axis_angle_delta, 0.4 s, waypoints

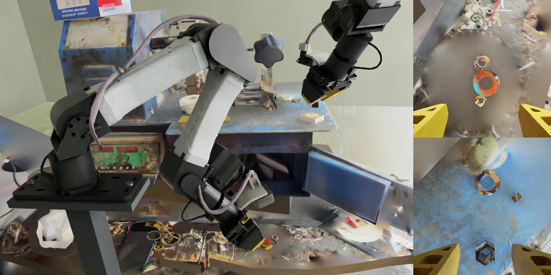R 414 -107 286, 39 38 -84, 68 -73 -1, 43. L 189 49 46, 26 -57 -78, -91 -42 1, 58. Camera -409 4 545, 90 19 -40, 17 -98 -9

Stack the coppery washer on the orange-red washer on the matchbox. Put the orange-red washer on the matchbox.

right position: 1.0 0.8 6.3; rotation: 0.22 -0.48 0.85 8.2; gripper: 4.3
left position: 0.0 0.0 0.0; gripper: 5.7
